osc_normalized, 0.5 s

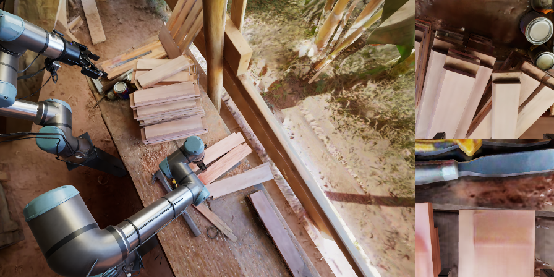R 542 -83 33, 0 0 -100, -4 100 0, 81. L 375 367 402, 46 1 -89, 0 100 0, 88. Camera 481 -303 1100, 15 27 -95, 87 -50 0

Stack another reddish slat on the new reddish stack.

[0.073, 0.019, -0.037, 0.000, 0.000, 0.000, -0.84, 0.000, 0.000, 0.000, 0.000, 0.000, 0.000, -1.00]
